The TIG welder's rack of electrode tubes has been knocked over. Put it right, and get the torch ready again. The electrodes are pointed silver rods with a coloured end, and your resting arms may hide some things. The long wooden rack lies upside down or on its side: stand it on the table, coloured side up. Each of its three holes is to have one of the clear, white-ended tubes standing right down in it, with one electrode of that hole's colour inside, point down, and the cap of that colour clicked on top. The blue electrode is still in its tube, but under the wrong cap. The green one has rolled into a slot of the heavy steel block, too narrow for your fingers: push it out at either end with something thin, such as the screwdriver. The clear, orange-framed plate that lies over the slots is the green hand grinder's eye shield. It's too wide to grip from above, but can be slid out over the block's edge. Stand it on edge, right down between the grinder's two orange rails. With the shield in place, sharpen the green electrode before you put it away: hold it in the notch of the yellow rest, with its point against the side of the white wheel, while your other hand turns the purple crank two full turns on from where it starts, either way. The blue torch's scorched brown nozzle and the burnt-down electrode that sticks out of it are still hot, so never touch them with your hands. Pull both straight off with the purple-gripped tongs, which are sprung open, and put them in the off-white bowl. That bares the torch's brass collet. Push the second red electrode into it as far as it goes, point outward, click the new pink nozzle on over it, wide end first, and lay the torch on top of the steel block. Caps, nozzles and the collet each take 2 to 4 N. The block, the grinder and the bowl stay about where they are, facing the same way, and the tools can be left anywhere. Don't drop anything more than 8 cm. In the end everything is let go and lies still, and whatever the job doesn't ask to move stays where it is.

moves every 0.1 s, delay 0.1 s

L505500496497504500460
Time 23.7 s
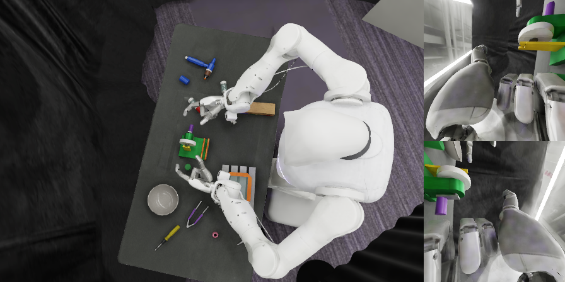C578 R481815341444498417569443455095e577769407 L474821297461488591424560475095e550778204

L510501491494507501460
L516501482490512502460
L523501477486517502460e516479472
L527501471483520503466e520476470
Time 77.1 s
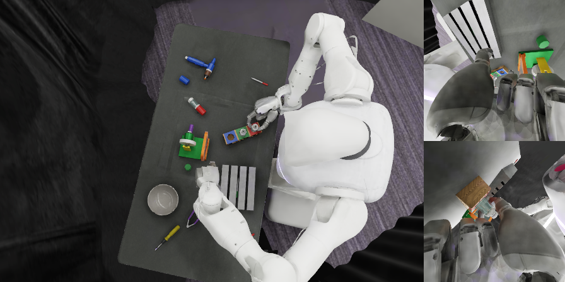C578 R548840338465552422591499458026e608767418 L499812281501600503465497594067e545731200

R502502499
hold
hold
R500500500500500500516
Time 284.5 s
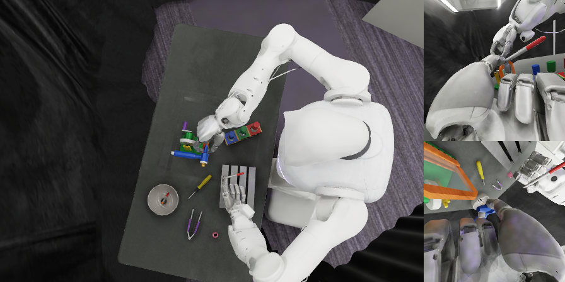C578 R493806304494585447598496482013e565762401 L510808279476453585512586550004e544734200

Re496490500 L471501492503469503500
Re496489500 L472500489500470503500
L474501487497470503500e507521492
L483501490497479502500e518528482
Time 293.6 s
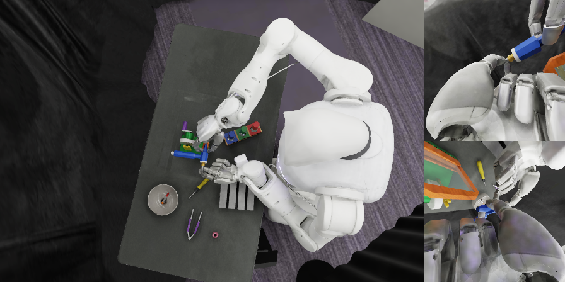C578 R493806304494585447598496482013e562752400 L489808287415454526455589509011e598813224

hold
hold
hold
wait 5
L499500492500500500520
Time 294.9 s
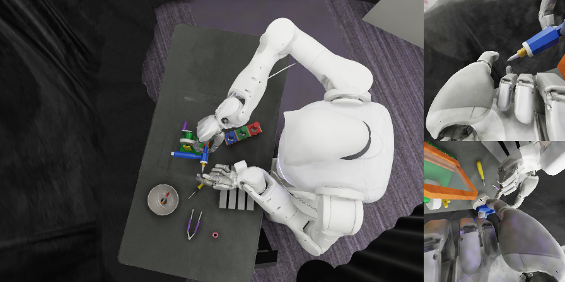C578 R493806304494585447598496482013e562752400 L488808280416454529454588508036e600811219

L510492491485506508500
L513491493479508511500
L515490493476509513500e505482470
L513493487474509511500e506477468
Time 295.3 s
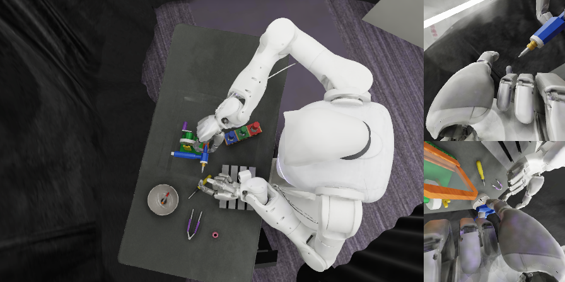C578 R493806304494585447598496482013e562752400 L492803275427452549441581491036e601804206

L510497480474509509500
L507499471473509509500
L506502465472509508500
L505503463472509506500
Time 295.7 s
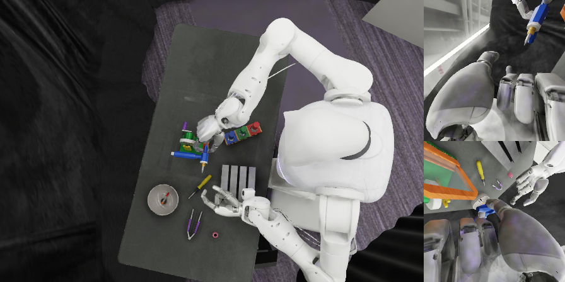C578 R493806304494585447598496482013e562752400 L496802264441468575428563470036e601788190

L504504462472509506500e492439469
L503504471478508505500e496456482
L503505480484506503500
L503505481486504503500
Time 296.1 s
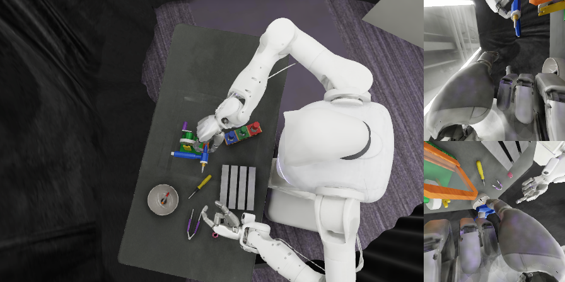C578 R493806304494585447598496482013e562752400 L497802250453494588419543460036e598766178

L503504482486504502500e514492499
L504512475480507502500e519496500
L504520466474509504500
L504529467473510503500
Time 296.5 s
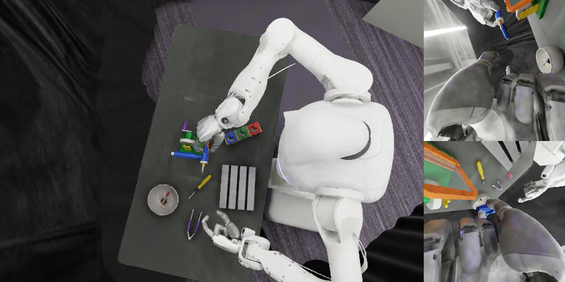C578 R493806304494585447598496482013e562752400 L498805242460513591415530458036e602761176

L503535470473511502500
L503538473473512501500
L503540475474511501500
L503538479477510501500
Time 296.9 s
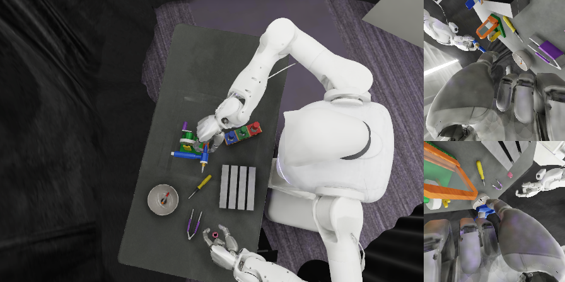C578 R493806304494585447598496482013e562752400 L500821227475554581406508466036e599757175

L503534481479509501500e484497499
L502529487486506501500e482497500
L499525493492503501500
L499518498497502500500
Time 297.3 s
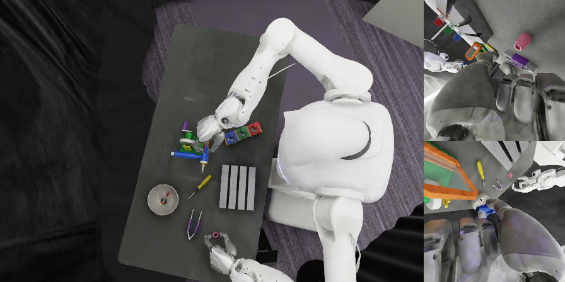C578 R493806304494585447598496482013e562752400 L501836220482573566403499475036e591754175

L500512500
L501506500
hold
hold
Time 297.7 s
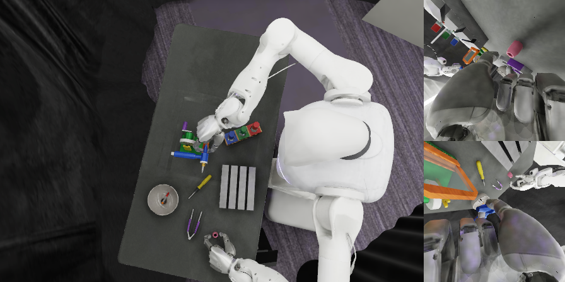C578 R493806304494585447598496482013e562752400 L501840220483574565403499476036e583752176

hold
L500508500
L499515501499499501500
L499519502
L500522501
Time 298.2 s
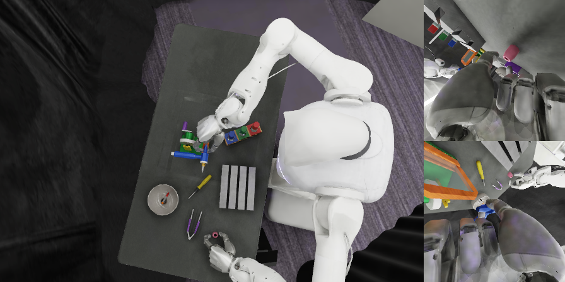C578 R493806304494585447598496482013e562752400 L500845219482574564403498475036e577750177

L500518501
L500512501
L500505501
hold
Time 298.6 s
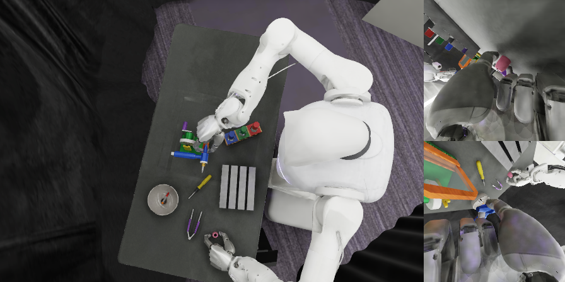C578 R493806304494585447598496482013e562752400 L500851220482575564403498476036e568751180

hold
hold
L500500500500499500493
L500500500500499500493
L499500499500500500487
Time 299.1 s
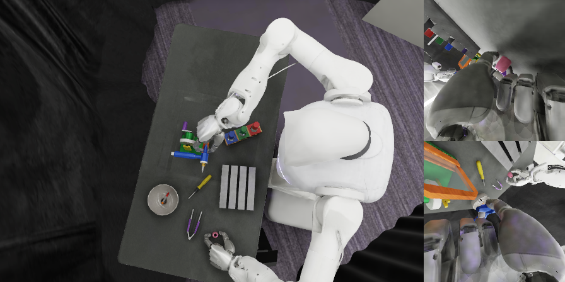C578 R493806304494585447598496482013e562752400 L500851220482575564403498475035e568751180

L499500499500500500487
L500500500500500500488
L501500500500500500489
L500500500500500500493
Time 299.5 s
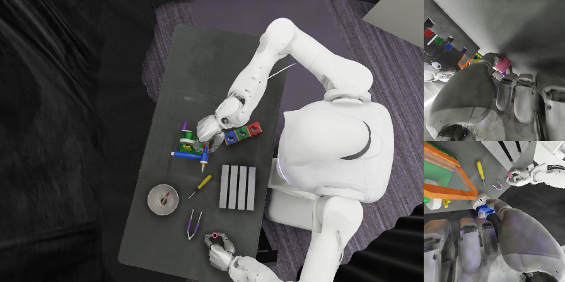C578 R493806304494585447598496482013e562752400 L500851220482575564403498475023e568751180

L500500500500500500493
L500500500500500500493
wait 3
L500492500
L500484500
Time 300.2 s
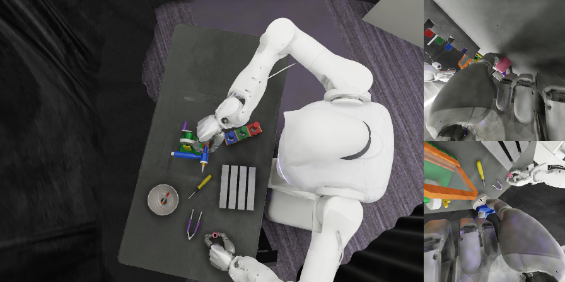C578 R493806304494585447598496482013e562752400 L500850220482575564403498475023e569751180

L500472502506498498490
L500463505511496496490
L501456508519494493490
L501450512526492491490
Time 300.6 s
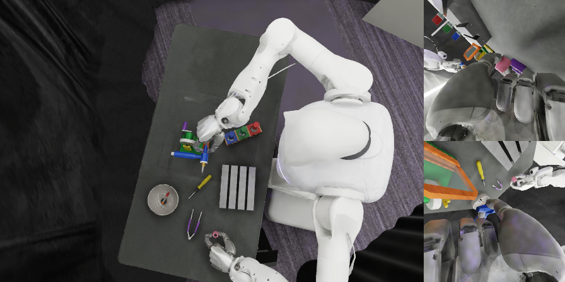C578 R493806304494585447598496482013e562752400 L501840221483570570404503473023e582751176

L501450513527492491490
L501452514527492490490e538522506
L499460518528492490490e524520506
L497467522528492492490
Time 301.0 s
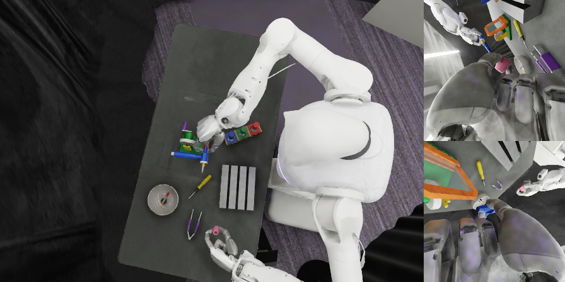C578 R493806304494585447598496482013e562752400 L501817228481534592411533469023e602761176

L495479528528493492490
L493488533528494492490
L492493528521496494490
L493497522515497496490
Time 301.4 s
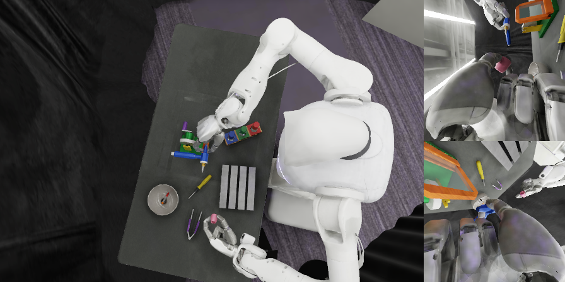C578 R493806304494585447598496482013e562752400 L499809241473497596419555479023e600765177

L493498520514497497490e499527509
L493498520515497497490e505535514
L488498535520497497490
L481497548525496496490
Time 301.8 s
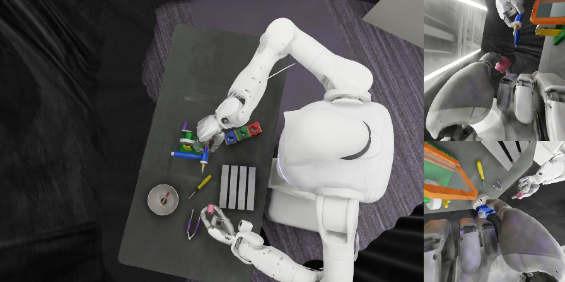C578 R493806304494585447598496482013e562752400 L496809251468476592423563490023e598777182

L479495547520498498490
L479495542513501500490
L486496535508501500490
L494497530505501501490
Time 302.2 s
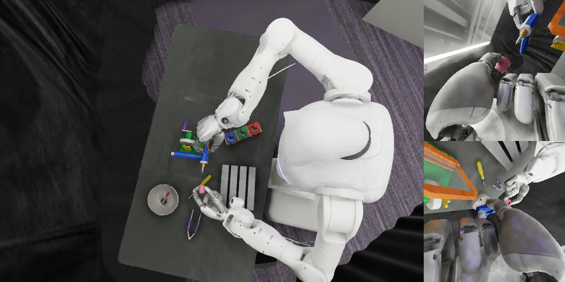C578 R493806304494585447598496482013e562752400 L488808268465456583425566504023e594796196

L498499520
L501499513e495502503
L501500507e496499499
hold
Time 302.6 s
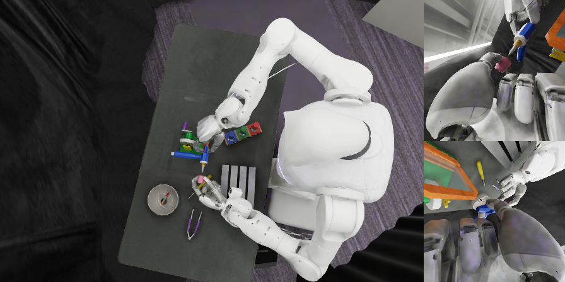C578 R493806304494585447598496482013e562752400 L487807278466452581425565508023e591801201

hold
hold
L500499498500496500490
L500498497501493500490
L501499502501495500490
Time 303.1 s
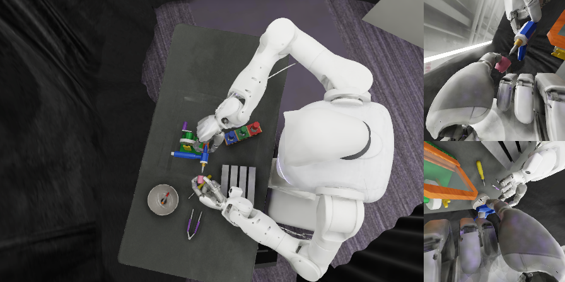C578 R493806304494585447598496482013e562752400 L486807278463452579424565505023e591801202

L501500507
L501500505
hold
hold
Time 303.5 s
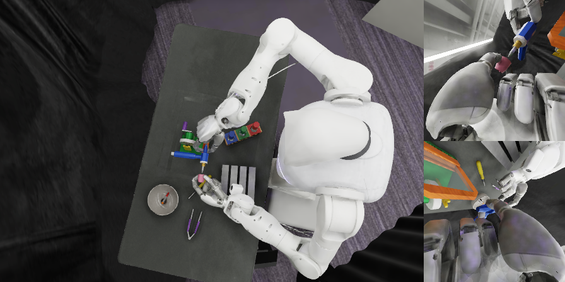C578 R493806304494585447598496482013e562752400 L487807279461451578424565503023e592802203

hold
L501501504
L502501508
L502500510
L501500511
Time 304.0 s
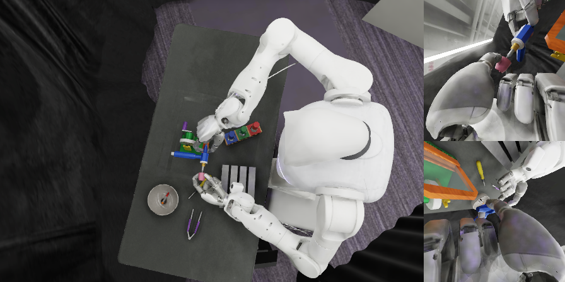C578 R493806304494585447598496482013e562752400 L487807281461452578424565503023e592803204

L501500511
L501500510
L501500508
L501500507
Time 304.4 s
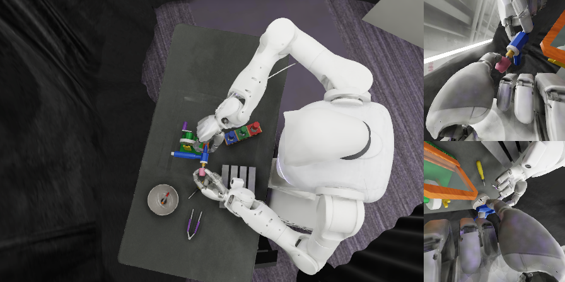C578 R493806304494585447598496482013e562752400 L488807285461451578424565503023e591804206

L501500506
L501500505
L501500505
L501500506
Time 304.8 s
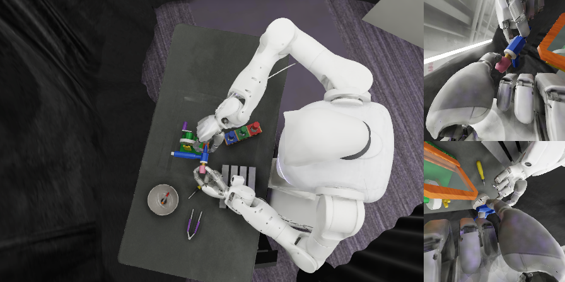C578 R493806304494585447598496482013e562752400 L488807288461451578424565503023e591805208

L500500506
L500500506
L501500506
L501500506
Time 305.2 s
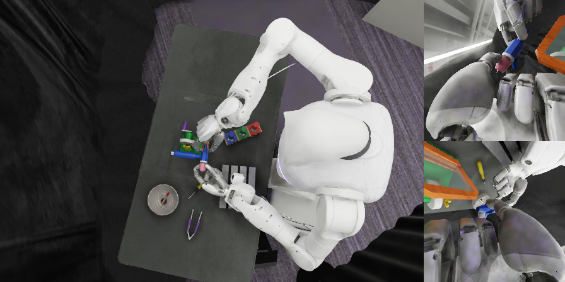C578 R493806304493585447598496482013e562752400 L488807291461451578424565503023e591806209

L500500503
L501500502
R501500498 L501500502
R501500498
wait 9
L501500501500501500521
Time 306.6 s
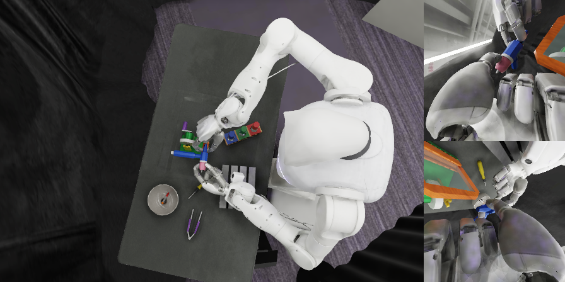C578 R493806305493585447598496482013e562752400 L488807291460451578424565502023e590806210

L501500501500501500521
L501500502500500500511
hold
hold
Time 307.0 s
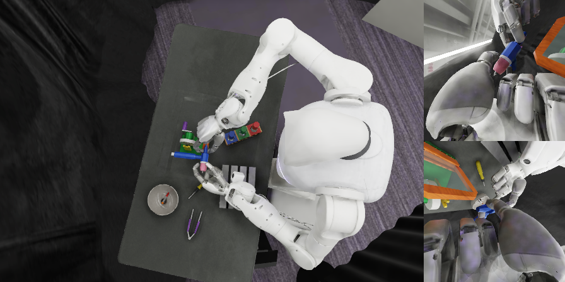C578 R493806304494584447598496483013e562752400 L488807292461451578424565502037e590806210

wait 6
L502502494
L503504489
L497498481
L492492476
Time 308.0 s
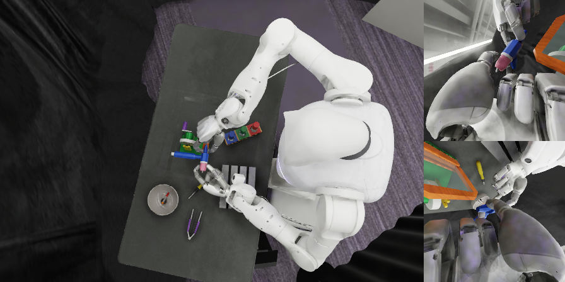C578 R493806304494585447598496482013e562751400 L489808288460451578424565502037e591805208

Re497490498 L487486469
Re496488498 L483482463
R506502496500497500491 L484483464
R514506493500494500491 L486485468
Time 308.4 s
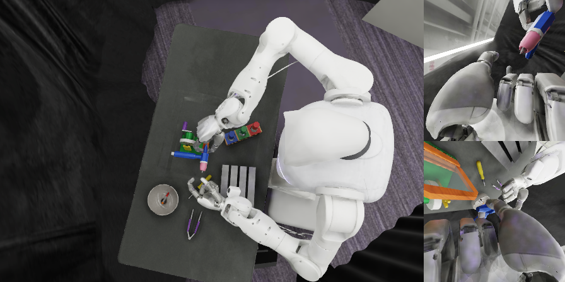C578 R493806304494584447598496483013e561749400 L483801274460451578424565502037e591800201

R525511487500488500491 L488487474e494485484
R534516483500484500491 L490490479e494486486
R542520480501481501491 L493492486
R546522477501478501491 L495495491
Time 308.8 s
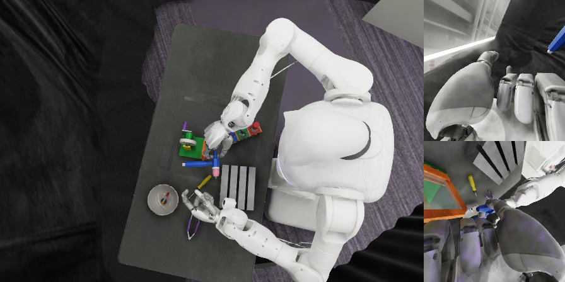C578 R506812298504585447600497502013e561750400 L478796264460451578424565502037e589794195

R547522476500478500491 L498497495
R547522477500479500491 L500499498
R541520480501481500491
R535517482501483500491
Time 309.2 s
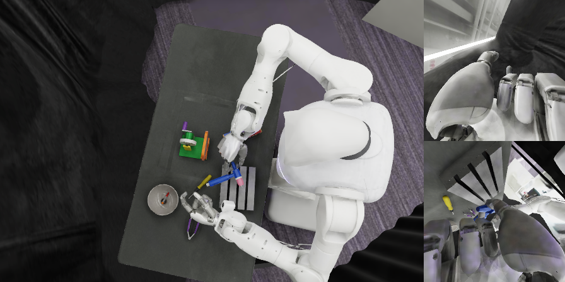C578 R526822289520585451594497534013e559754397 L477795262460451578424565502037e588793194

R523518488500489500491
R514520493500494500491e499516494
R507517497e501514496
R503513499
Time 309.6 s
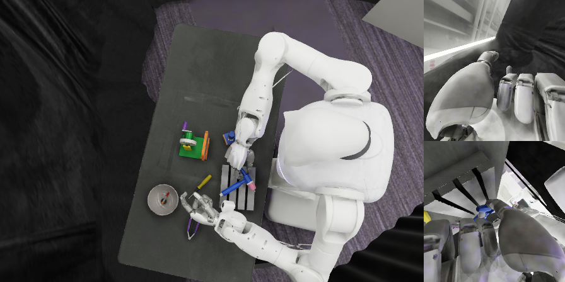C578 R535830285527585455588497547013e557758393 L477795262461451578424565502037e588793194

R501506500
hold
hold
hold
